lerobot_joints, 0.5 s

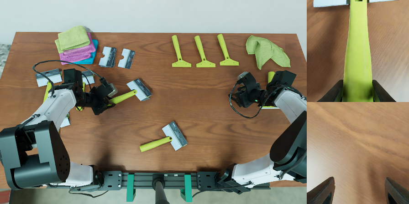R joints -28 103 61 -30 -32 -57, 370 -345 75, 47 34 -82, 57 -82 -2, 54. L joints 9 98 55 -39 37 64, 317 209 83, 22 -56 -80, -84 -53 13, 27. Camera 64 34 794, 34 -1 -94, 0 -100 1
{"right_j1.pos": -27.8, "right_j2.pos": 103.5, "right_j3.pos": 61.1, "right_j4.pos": -30.0, "right_j5.pos": -31.8, "right_j6.pos": -57.0, "right_grip.pos": 57, "left_j1.pos": 8.7, "left_j2.pos": 97.5, "left_j3.pos": 55.1, "left_j4.pos": -39.4, "left_j5.pos": 36.6, "left_j6.pos": 63.9, "left_grip.pos": 29}

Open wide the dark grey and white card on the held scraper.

{"right_j1.pos": -4.2, "right_j2.pos": 99.6, "right_j3.pos": 55.2, "right_j4.pos": -28.8, "right_j5.pos": -33.2, "right_j6.pos": -55.3, "right_grip.pos": 50, "left_j1.pos": 2.6, "left_j2.pos": 118.4, "left_j3.pos": 79.5, "left_j4.pos": -60.0, "left_j5.pos": 41.4, "left_j6.pos": 103.0, "left_grip.pos": 0}
